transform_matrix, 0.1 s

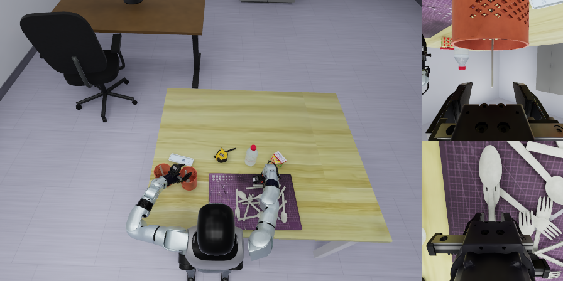R 360 -228 29, 1 -1 -100, -99 -15 -1, 26. L 347 171 160, 71 -63 -32, 66 75 -1, 55. Camera -184 20 1184, 57 4 -82, 9 -100 1
right matrix: 0.153 -0.988 0.014 0.360 -0.988 -0.153 -0.010 -0.228 0.012 -0.013 -1.000 0.029; gripper: 0.026
left matrix: -0.242 0.664 0.707 0.347 0.206 0.747 -0.632 0.171 -0.948 -0.007 -0.317 0.160; gripper: 0.055

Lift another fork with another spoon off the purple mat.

right matrix: 0.155 -0.988 0.014 0.360 -0.988 -0.155 -0.009 -0.225 0.011 -0.012 -1.000 0.027; gripper: 0.027
left matrix: -0.243 0.664 0.708 0.347 0.206 0.748 -0.631 0.171 -0.948 -0.008 -0.318 0.160; gripper: 0.056
